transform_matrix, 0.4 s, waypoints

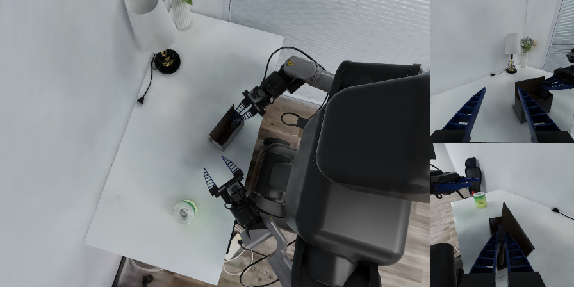R 265 -170 144, 55 77 -32, 81 -59 -3, 14. L 292 38 216, 77 -64 -4, -64 -77 0, 72. Camera 273 94 1027, 5 -16 -99, -96 -28 0
right matrix: 0.210 0.807 0.552 0.265 0.240 -0.590 0.771 -0.170 0.948 -0.030 -0.317 0.144; gripper: 0.014
left matrix: 0.029 -0.641 0.767 0.292 -0.022 -0.767 -0.641 0.038 0.999 0.001 -0.036 0.216; gripper: 0.072

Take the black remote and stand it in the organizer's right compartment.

right matrix: 0.211 0.808 0.550 0.264 0.242 -0.589 0.771 -0.170 0.947 -0.029 -0.320 0.142; gripper: 0.027
left matrix: 0.028 -0.641 0.767 0.293 -0.023 -0.767 -0.641 0.038 0.999 0.000 -0.037 0.215
